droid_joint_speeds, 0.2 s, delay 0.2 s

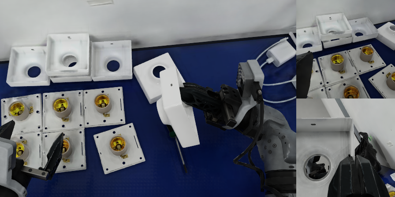R joints -35 -10 -15 21 40 29 76, 328 -49 209, 29 85 44, 88 -6 -47, 2. L joints -14 16 30 -49 9 70 -56, 298 187 168, 89 -36 -30, -36 -93 4, 80. Camera 107 28 727, 38 -4 -92, -12 -99 0

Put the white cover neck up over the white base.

[0.00, 0.00, 0.00, 0.00, 0.00, 0.00, 0.00, 1.00, 0.10, 0.00, -0.38, 0.31, -0.80, -0.47, 0.15, 0.00]
